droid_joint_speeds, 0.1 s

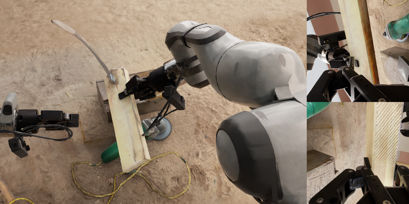R joints -1 14 1 -123 70 110 -47, 545 -41 233, 0 89 -46, -7 45 89, 31. L joints 29 18 -15 -126 -64 94 69, 490 120 233, -7 -97 -24, 25 22 -94, 70. Camera 59 -30 963, 52 -12 -85, -22 -98 0

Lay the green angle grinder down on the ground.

[0.02, -0.09, -0.10, 0.07, -0.62, 0.28, 0.21, 1.00, -0.15, -0.14, -0.09, -0.07, 0.14, 0.35, 0.29, 0.14]
